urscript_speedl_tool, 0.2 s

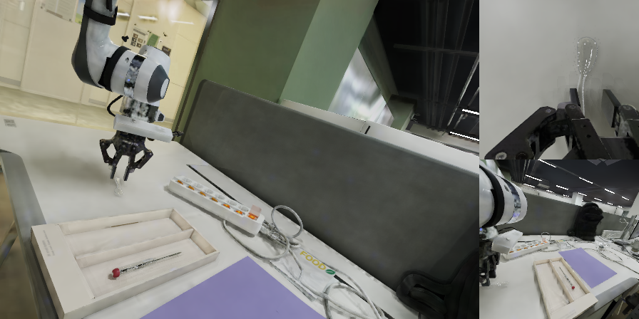R -244 299 628, 0 100 -3, -86 -2 -52, 30. Camera 336, 8 21 97, 93 -37 0

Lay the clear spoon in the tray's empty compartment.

speedl(in_tool([0.000, -0.001, 0.028, 0.00, 0.00, 0.00]), a=5)
rq_move(169)
